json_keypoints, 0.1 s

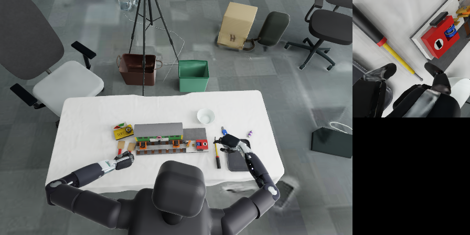R 405 -248 62, 19 44 -88, 48 74 48, 47, tips 17 7 127, 21 82 148, 6 39 86, -11 34 83, -29 33 81. L 315 271 53, 80 -11 -59, -13 -99 1, 28, tips -35 9 128, -33 69 144, -11 34 85, 6 36 82, 22 39 80. Camera -10 -12 1197, 46 2 -89, 7 -100 2
{"right": {"points": [381.9, -300.4, 167.7, 389.0, -272.4, 46.4, 421.4, -222.8, 78.5], "thumb": [17.2, 7.0, 126.8], "index": [21.3, 82.4, 147.6], "middle": [5.8, 38.5, 86.4], "ring": [-11.3, 34.4, 82.8], "little": [-28.5, 32.6, 80.7]}, "left": {"points": [219.4, 284.6, 124.0, 312.3, 247.3, 53.8, 318.6, 294.8, 53.2], "thumb": [-34.7, 9.0, 128.5], "index": [-33.4, 69.1, 144.5], "middle": [-11.5, 34.3, 84.6], "ring": [6.1, 36.2, 82.4], "little": [22.0, 38.5, 79.6]}}

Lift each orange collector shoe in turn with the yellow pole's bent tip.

{"right": {"points": [373.8, -302.3, 164.8, 388.6, -275.3, 44.1, 416.0, -224.8, 76.9]}, "left": {"points": [219.3, 292.8, 122.3, 311.4, 252.0, 51.3, 318.9, 307.5, 51.3], "thumb": [-34.7, 9.2, 128.5], "ring": [6.1, 36.2, 82.3]}}
